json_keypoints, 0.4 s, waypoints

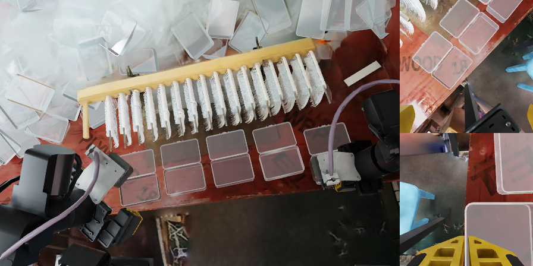R 200 -169 54, -9 46 -88, 98 21 0, 2. L 130 242 193, 33 -30 -90, -61 -79 4, 93. Camera -4 -4 933, 32 12 -94, 4 -99 -12
{"right": {"points": [211.4, -224.8, 159.5, 189.4, -171.3, 53.8, 210.7, -166.7, 53.9]}, "left": {"points": [91.0, 277.7, 300.2, 95.7, 197.4, 194.7, 164.8, 287.1, 190.3]}}

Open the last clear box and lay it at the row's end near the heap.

{"right": {"points": [219.7, -226.1, 155.1, 199.2, -173.0, 49.0, 218.6, -168.3, 49.4]}, "left": {"points": [92.0, 281.1, 298.3, 99.4, 205.8, 189.2, 165.3, 298.2, 188.9]}}
